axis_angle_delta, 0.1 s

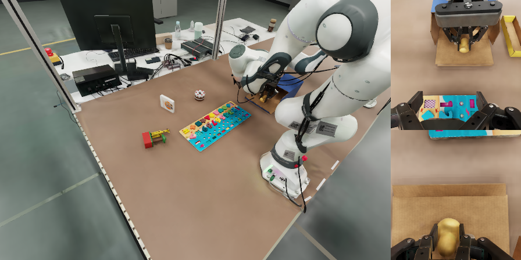R 355 144 28, -2 17 -99, 100 4 -2, 38. L 387 341 152, 1 -58 -82, -100 -3 1, 88. Camera -58 1153 752, 48 -46 -75, -63 -77 8

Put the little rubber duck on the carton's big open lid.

right position: 0.1 0.0 -0.8; rotation: -0.23 -0.97 0.06 0.4; gripper: 0.0
left position: 0.0 0.0 0.0; rotation: 0.74 0.22 -0.63 0.1; gripper: 8.8
